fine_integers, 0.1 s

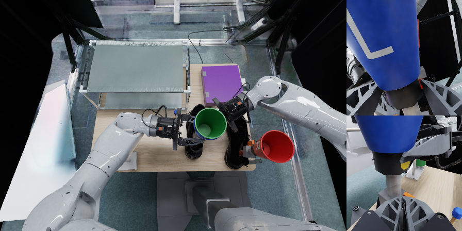R 322 74 187, -44 83 -34, 88 48 2, 0. L 291 97 239, -13 -99 -2, -94 13 -32, 49. Camera 165 202 792, 32 0 -95, -1 -100 0
32209,7450,18686,-10080,-17118,-7286,0,29053,9719,23937,9340,-15002,13401,4944

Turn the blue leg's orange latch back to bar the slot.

32565,7618,18999,-10079,-17089,-7380,0,29055,9718,23938,9334,-15000,13387,0
